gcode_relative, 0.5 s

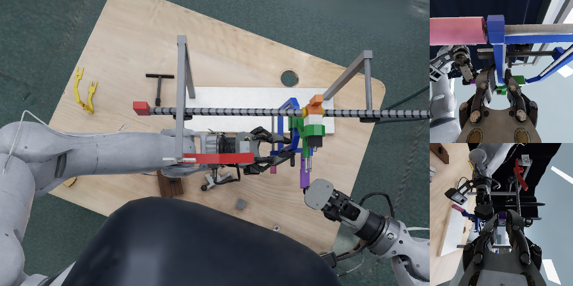R 296 -147 270, 17 99 0, -1 0 100, 15. L 373 -90 213, 38 -91 17, 92 38 1, 14. Camera 193 9 1092, 15 6 -99, 37 -93 0

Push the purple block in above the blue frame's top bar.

T1 G91 G1 X0.0 Y0.0 Z0.0 A0.0 B0.0 C0.0 S0.0
T2 G91 G1 X4.1 Y-10.7 Z-4.0 A-3.5 B-1.2 C0.4 S0.0
